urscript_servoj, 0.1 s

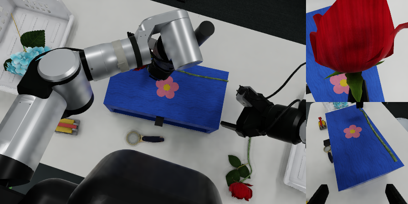R joints -32 -54 13 -91 -96 68 -154, 373 -190 233, 13 73 -67, 97 -24 -7, 91. L joints -89 22 -59 -58 59 93 -44, 443 51 232, 3 17 -98, 98 -18 0, 3. Camera 168 -9 1071, 19 6 -98, 30 -95 0
servoj([-0.5553, -0.9481, 0.2287, -1.5933, -1.6828, 1.1947, -2.6799]) # right
rq_move(0) # right
servoj([-1.5601, 0.3903, -1.0311, -1.0123, 1.0381, 1.6249, -0.7741]) # left
rq_move(246) # left

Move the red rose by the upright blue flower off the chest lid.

servoj([-1.5559, 0.4076, -1.0301, -1.0079, 1.0416, 1.6162, -0.7585]) # left
rq_move(255) # left
